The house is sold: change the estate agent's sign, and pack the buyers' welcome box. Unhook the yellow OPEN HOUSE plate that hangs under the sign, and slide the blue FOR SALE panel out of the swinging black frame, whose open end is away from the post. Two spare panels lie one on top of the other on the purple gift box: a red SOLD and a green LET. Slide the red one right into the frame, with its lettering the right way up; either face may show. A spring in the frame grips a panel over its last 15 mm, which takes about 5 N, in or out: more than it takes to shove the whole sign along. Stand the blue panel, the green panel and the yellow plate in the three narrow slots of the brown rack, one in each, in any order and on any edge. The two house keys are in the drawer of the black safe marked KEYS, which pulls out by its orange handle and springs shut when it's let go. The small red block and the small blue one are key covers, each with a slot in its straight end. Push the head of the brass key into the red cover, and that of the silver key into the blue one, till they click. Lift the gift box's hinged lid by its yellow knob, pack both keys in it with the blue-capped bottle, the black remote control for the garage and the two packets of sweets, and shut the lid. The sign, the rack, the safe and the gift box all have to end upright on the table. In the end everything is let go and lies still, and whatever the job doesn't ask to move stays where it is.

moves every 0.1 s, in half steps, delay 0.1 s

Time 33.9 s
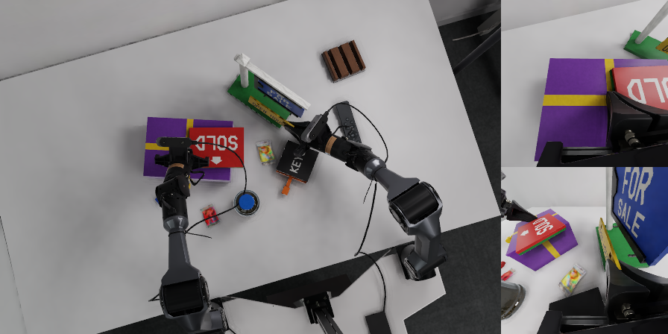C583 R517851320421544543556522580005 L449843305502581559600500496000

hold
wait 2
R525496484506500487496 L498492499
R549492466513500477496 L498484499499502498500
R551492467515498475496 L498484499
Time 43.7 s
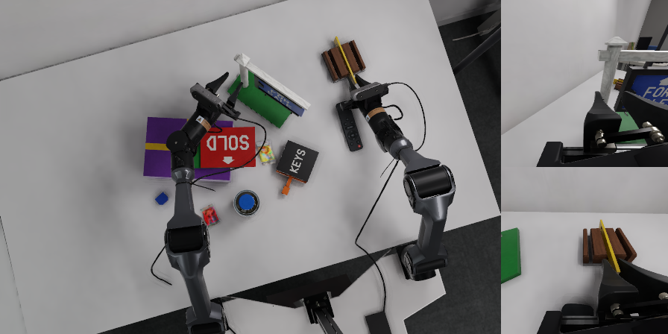C583 R566859357466545583593501537018 L482825347557518580582500442039

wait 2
R510488474
R521476450
R521470450
R501452446504492501500
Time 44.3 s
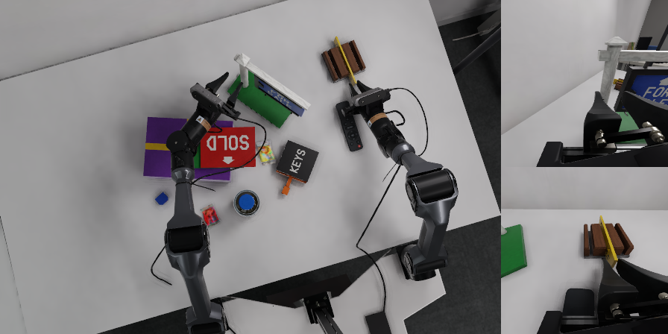C583 R568858350467547582593502537018 L482825347557518580582500442039

R480440438508484502500
R454438443507476504500
R433440456509472507500
R422446465507470506500
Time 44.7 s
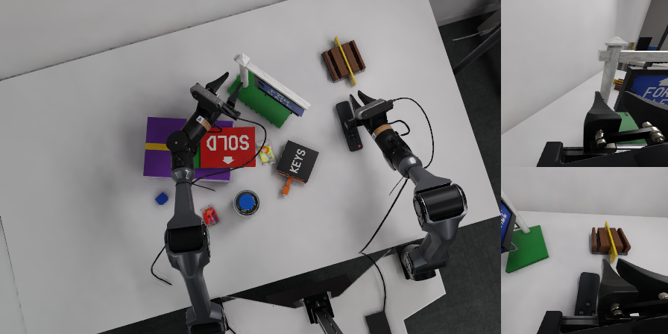C583 R563849341458544579588501547018 L483825347557518580582500442039

R412440458507466504521
R402432451509460505521
R411434448509462505510
R423440449507466504500
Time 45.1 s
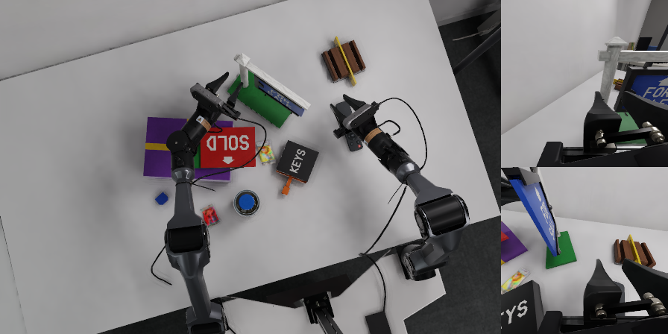C583 R548840333441540570577501564038 L483825347557518580582500442039

R438446455507472504500
R457460469505480504500
R463464477505484504500
R464466481505486504500
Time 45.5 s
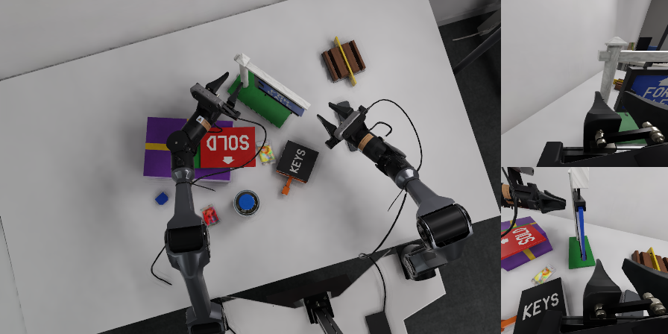C583 R540835327432538562567500574038 L483825347557518580582500442039

R463464483505486504500
R466466486505488504500
R474470490505490504500
R477474492503492503500
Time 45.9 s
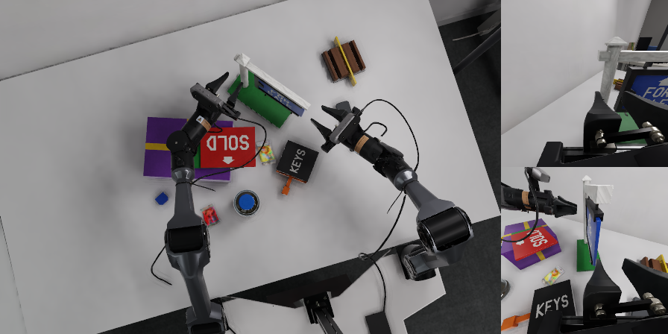C583 R535832324427537558562500578038 L483825347557518580582500442039

R481474495503492503500
R481474495503494503500
R481476495506494502500
R483476495506494502500
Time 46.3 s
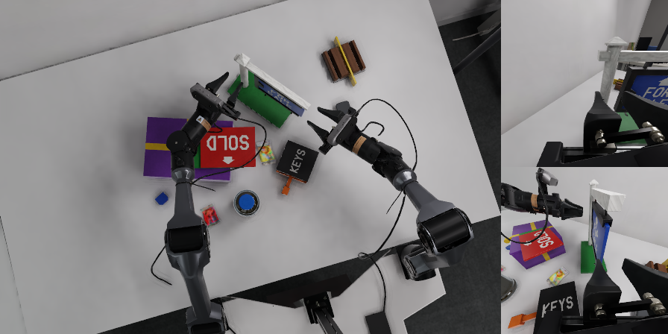C583 R533830323425536556560500580038 L483825347557518580582500442039

R488480497504496501500
R492482500
R495484503
R497486503
